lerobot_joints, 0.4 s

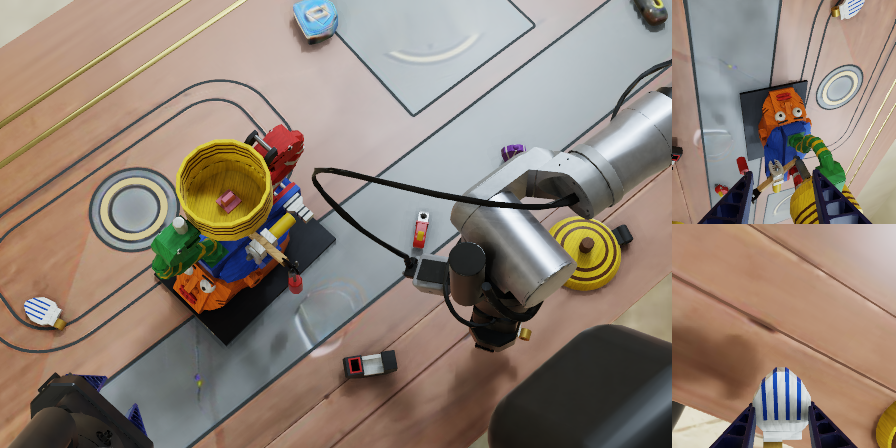R joints -86 -65 69 -131 -97 90 -35, 231 -158 60, -7 -3 -100, 53 -85 -1, 33. L joints -73 98 -32 -109 111 82 -47, 397 257 276, 39 -24 -89, 92 17 35, 39. Camera 142 183 1201, 26 -21 -94, -63 -78 0
{"right_j1.pos": -86.2, "right_j2.pos": -64.6, "right_j3.pos": 68.6, "right_j4.pos": -130.7, "right_j5.pos": -97.2, "right_j6.pos": 89.6, "right_j7.pos": -34.9, "right_grip.pos": 32, "left_j1.pos": -73.1, "left_j2.pos": 98.5, "left_j3.pos": -32.2, "left_j4.pos": -108.9, "left_j5.pos": 111.4, "left_j6.pos": 82.0, "left_j7.pos": -47.0, "left_grip.pos": 38}

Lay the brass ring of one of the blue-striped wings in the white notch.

{"right_j1.pos": -90.0, "right_j2.pos": -58.9, "right_j3.pos": 67.2, "right_j4.pos": -128.3, "right_j5.pos": -98.6, "right_j6.pos": 92.3, "right_j7.pos": -47.4, "right_grip.pos": 0, "left_j1.pos": -73.1, "left_j2.pos": 98.5, "left_j3.pos": -32.2, "left_j4.pos": -108.9, "left_j5.pos": 111.4, "left_j6.pos": 82.0, "left_j7.pos": -47.0, "left_grip.pos": 37}
